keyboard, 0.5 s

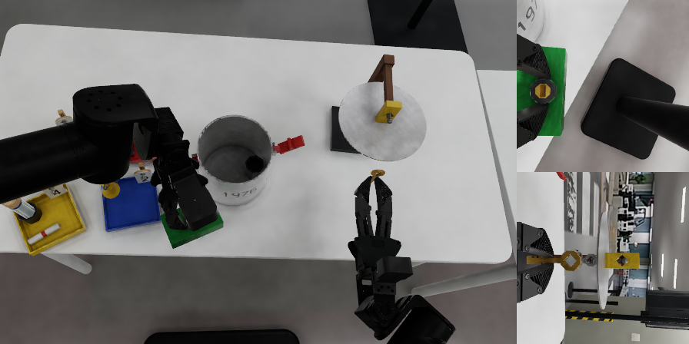R 305 808 296, 7 0 100, 100 0 -7, 7. L -60 832 216, 14 95 -28, -90 0 -43, 28. Camera 962, 8 93 36, 100 -8 0

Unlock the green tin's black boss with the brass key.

R> s1 x7 L> d7 f45 w1 e6 x28
